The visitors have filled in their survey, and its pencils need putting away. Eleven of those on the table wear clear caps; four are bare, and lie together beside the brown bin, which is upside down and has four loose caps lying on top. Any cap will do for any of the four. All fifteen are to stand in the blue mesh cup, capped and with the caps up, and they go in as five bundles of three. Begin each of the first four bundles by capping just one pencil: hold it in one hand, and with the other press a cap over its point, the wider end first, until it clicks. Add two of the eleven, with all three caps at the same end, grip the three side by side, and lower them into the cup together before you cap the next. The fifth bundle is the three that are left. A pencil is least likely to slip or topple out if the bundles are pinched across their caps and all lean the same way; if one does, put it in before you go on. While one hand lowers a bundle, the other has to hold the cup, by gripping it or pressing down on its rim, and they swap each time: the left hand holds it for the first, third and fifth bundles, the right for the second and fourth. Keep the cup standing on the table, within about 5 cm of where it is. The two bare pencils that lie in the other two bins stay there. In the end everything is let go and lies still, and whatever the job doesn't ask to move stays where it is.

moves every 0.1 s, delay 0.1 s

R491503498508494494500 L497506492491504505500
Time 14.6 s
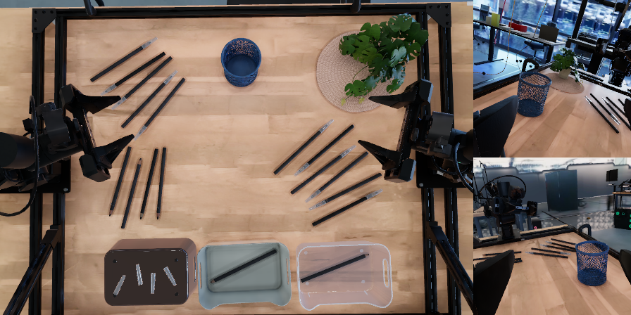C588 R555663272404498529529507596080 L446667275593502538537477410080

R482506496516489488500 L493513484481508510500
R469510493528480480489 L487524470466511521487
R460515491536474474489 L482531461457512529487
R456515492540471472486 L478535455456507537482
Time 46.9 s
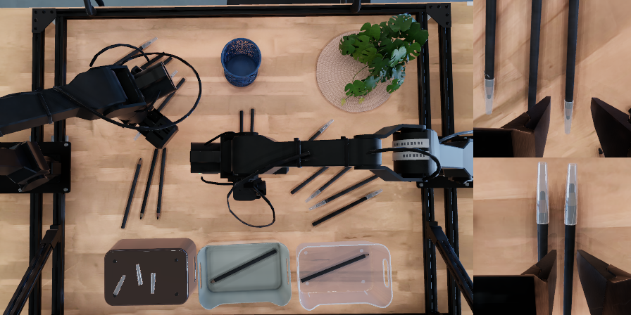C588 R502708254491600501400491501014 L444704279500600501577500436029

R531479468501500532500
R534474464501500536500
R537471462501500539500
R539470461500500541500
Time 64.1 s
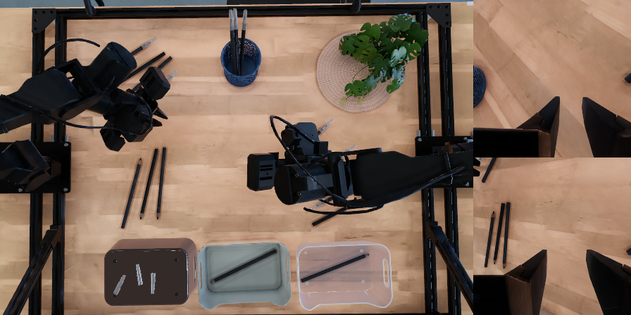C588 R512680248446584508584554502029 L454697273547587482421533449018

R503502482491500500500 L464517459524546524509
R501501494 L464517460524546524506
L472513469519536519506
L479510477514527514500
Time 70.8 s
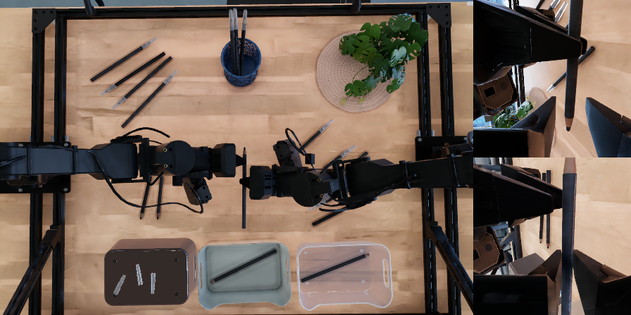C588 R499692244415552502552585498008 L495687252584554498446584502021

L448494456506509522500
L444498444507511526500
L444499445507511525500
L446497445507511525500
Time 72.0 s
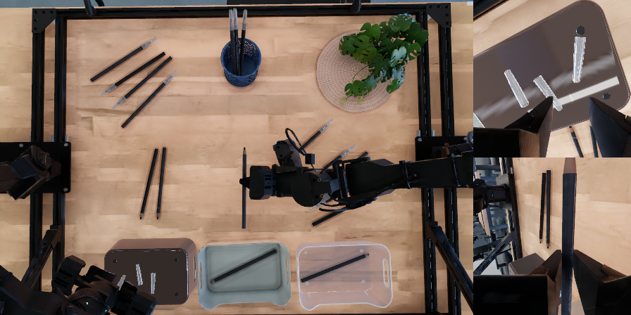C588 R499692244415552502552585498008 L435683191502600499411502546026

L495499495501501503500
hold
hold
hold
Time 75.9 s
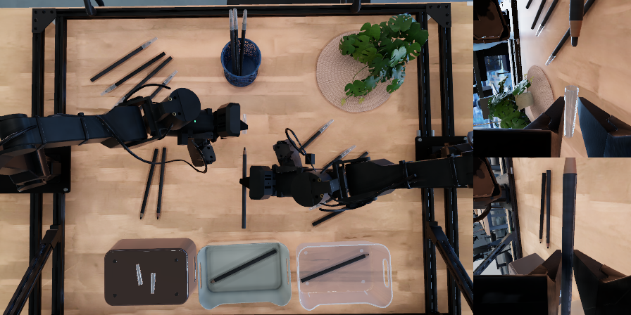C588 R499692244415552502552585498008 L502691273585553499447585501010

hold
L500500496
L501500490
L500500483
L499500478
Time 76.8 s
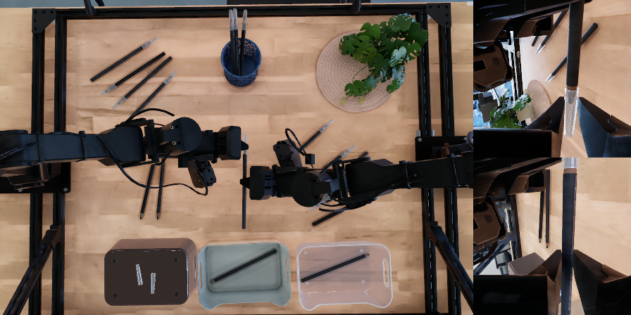C588 R499692244415553502553585499008 L502691260585553498447585501009

L499500484
L500500488
L500500493
R500500502 L500500495
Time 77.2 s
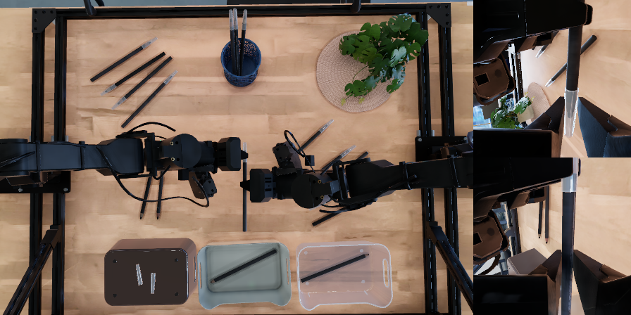C588 R500692242415553499553585499008 L502691257585553501447585501009

R500500503 L499500496
R500500503 L500500496
R500500503 L500500496
R500500503 L500499496
R500500503 L500499496
R500500503 L500500496
R500500503 L500500496
R500500503 L500500496
R500500501500501500517 L500500498
R500500498500501500517 L500499500
R500500499500502500513
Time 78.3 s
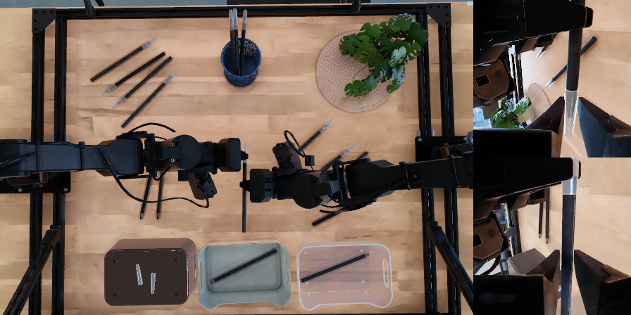C588 R499692243415552502552585499022 L502691256585553499447585501009

hold
R512494501 L492504510502505506491
R524486504 L483507521506509513491
R523487532519495497495 L468512537511517523491
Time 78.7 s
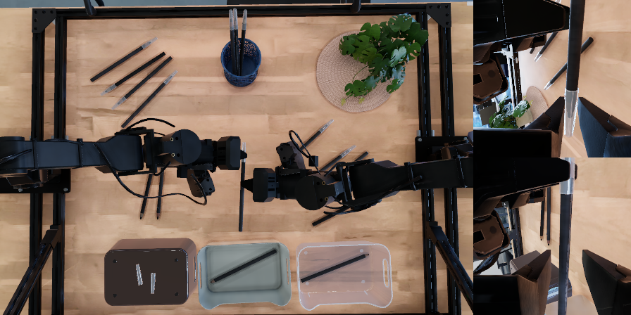C588 R504689243415552502552585498023 L499693261580560496440580507009

R515491558537490495495 L458518546514522531491
R509494573545487493491 L453518552515525534491
R507495573544487493494 L452519550516525535491
R505494573543487493492 L452517552516525535491
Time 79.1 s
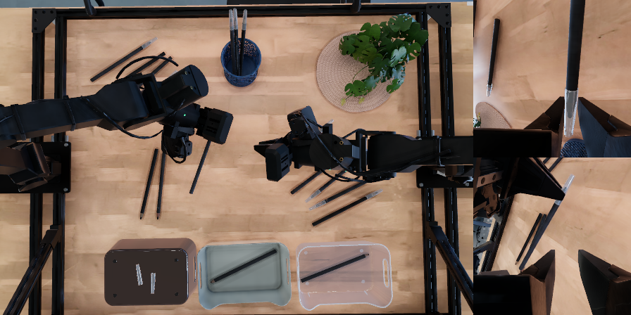C588 R508686269417554517555568549014 L481699280543590490420543542009

R505494573544488494495 L451516553515525535491
R505495573544488494495 L461513542512519528491
R505495573543488493500 L472509531509514520491
R503495558534490494493 L487505515504507510491
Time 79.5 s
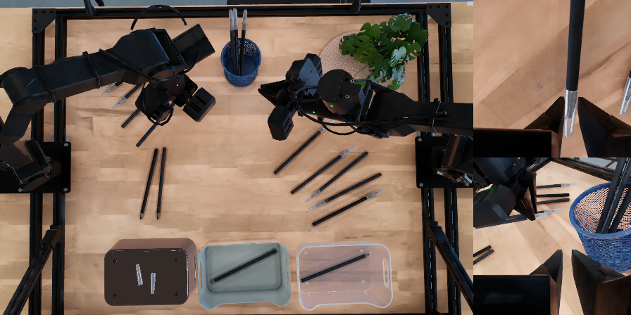C588 R510683302417544535545515588002 L464704297501600499428501569009

R502496543526492496500 L496501505501502503491
R501499519512496498500
R500499506504499500500
R499500499
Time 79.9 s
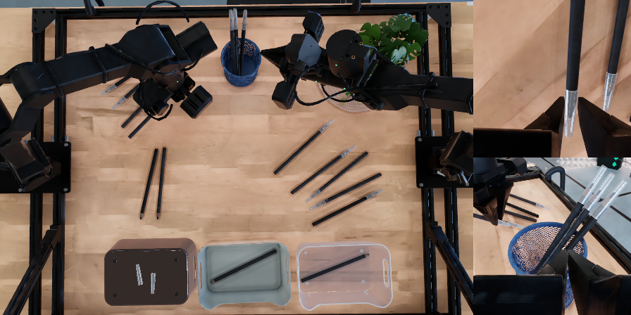C588 R510682310416539537540500592000 L464704298500600500428500570009

hold
hold
hold
L500507501
L501514502
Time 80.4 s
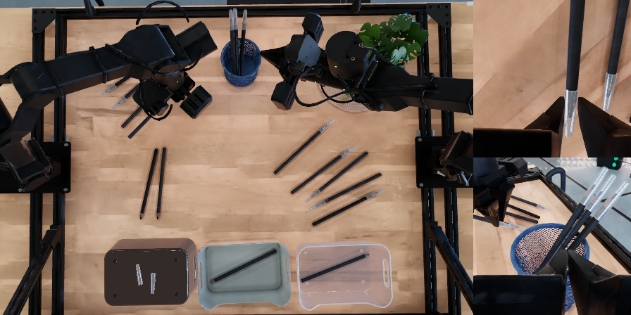C588 R510682310416539537540500592000 L464706298500600500428500570009

L501522502500499500491
L502526501
L500519500
L500509500
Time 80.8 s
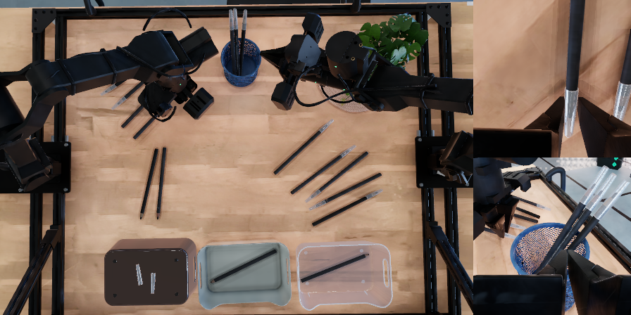C588 R510683310416539537540500592000 L465714299501600500428500569009

L501502500
hold
L500501501500499500514
L500501501500499500505
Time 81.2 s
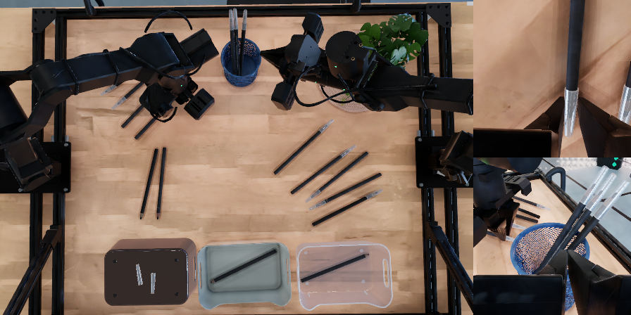C588 R510683310416539537540500592000 L464714298500600500427500569014

hold
hold
hold
hold
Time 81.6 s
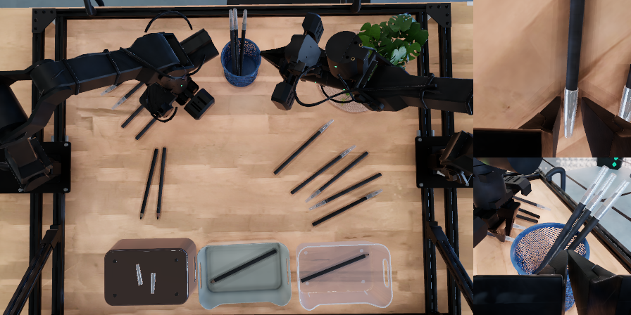C588 R510683310416539537540500592000 L464714299501600500427500568014

hold
L498490501500497500500
L496481502500493500500
L491484508500473500500
L485492512499455500500
L482496514499446500500
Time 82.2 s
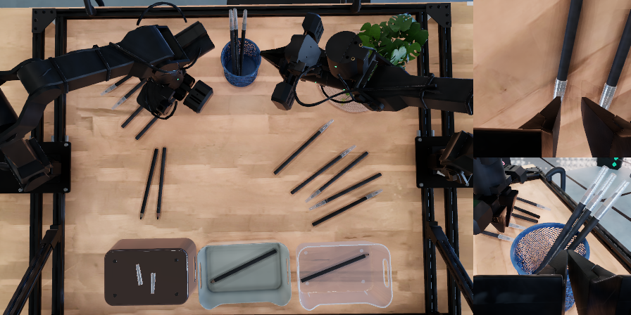C588 R510683310416539537540500592000 L461709301500600500408500540014

L482496515499446499500
L482497515499446499506
L481497515499446499506
L481497514499446500506
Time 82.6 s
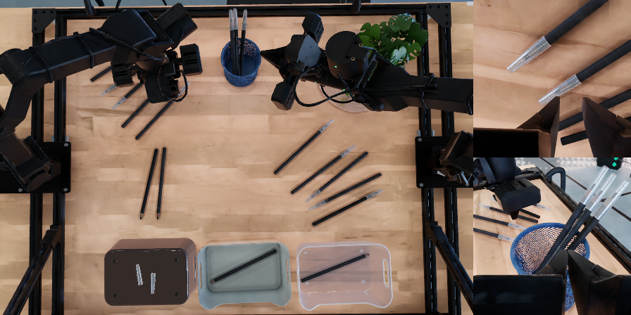C588 R510683310416539537540500592000 L452707308501600500409501458020

L481497515499446500500
L481497515499446499500
L481497515500446499500
L481497515500446499505
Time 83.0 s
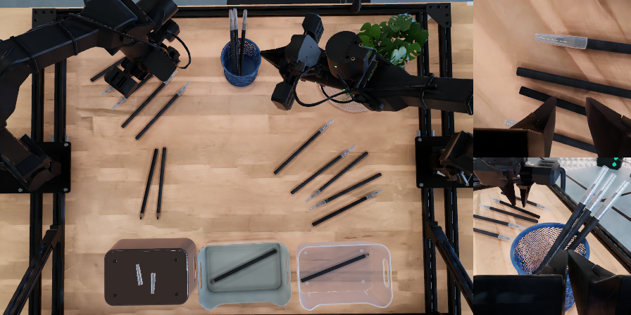C588 R510683310416539537540500592000 L445706313500600501455501411022

L481497515499446499505
L481497515499446499505
L482496515499446499500
L486497512500457500500
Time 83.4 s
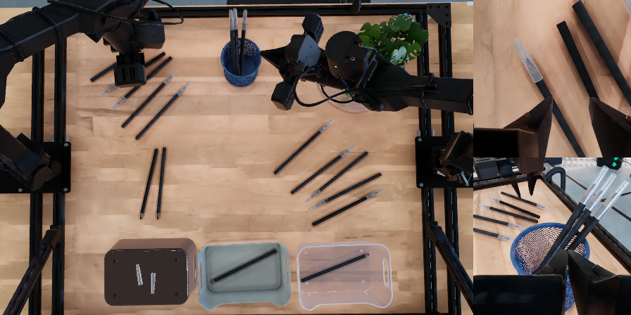C588 R510683310416539537540500592000 L438705319500600501528501404028

L489498509500469500500
L495499504500486500500
L498500501500495500500
hold
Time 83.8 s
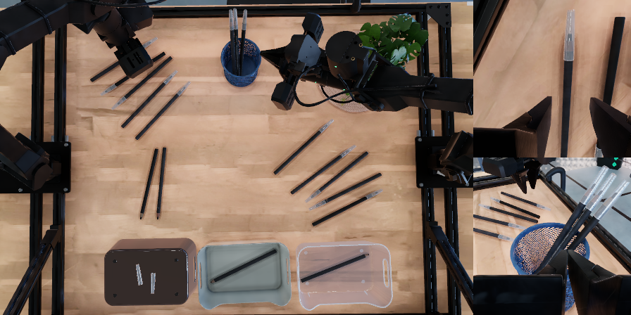C588 R510683310416539537540500592000 L435704321499600501553501415028

hold
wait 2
L500507501500499500500
L500514502
L500522502500498500494
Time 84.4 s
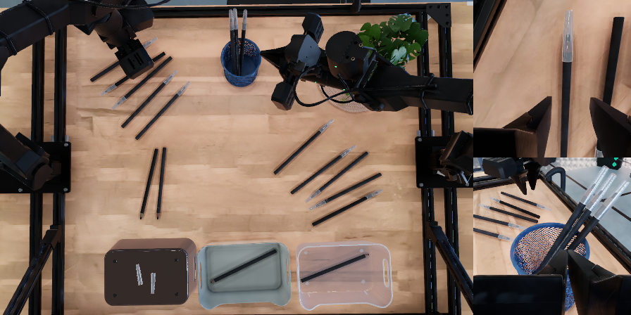C588 R510683310416539537540500592000 L435707321500600501553501415028

L501526501500498500494
L500519500
L500510501
L500503501500500500477
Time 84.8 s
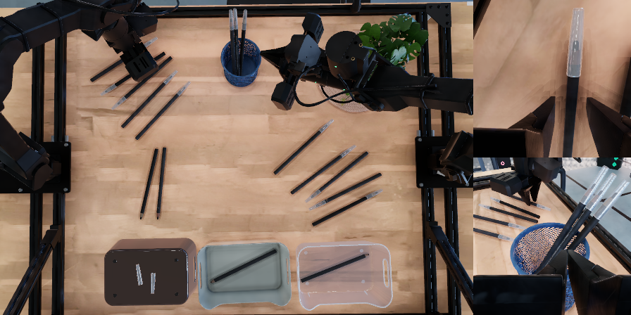C588 R510683310416539537540500592000 L435714321500600501555501416022

L500502499499500500477
L500500500500500500489
L500500500500500500493
L500500500500500500493
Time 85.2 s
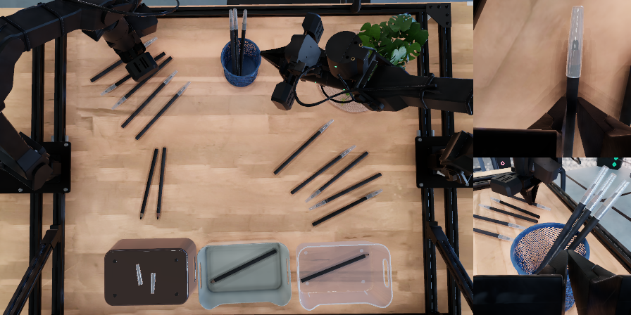C588 R510683310416539537540500592000 L436714321500600501555501416007

L501500500500500499493
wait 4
L501489497
L503478495
L517478477500494500493
L528484458500488500493
L535490447500486499493
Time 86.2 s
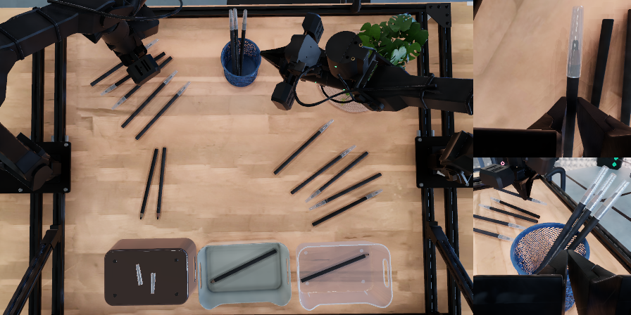C588 R510683310416539537540500592000 L442707312500600501561501421007

L534492446499487499493
L527494459500489500493
L519495470500492500493
L509497487500496500493
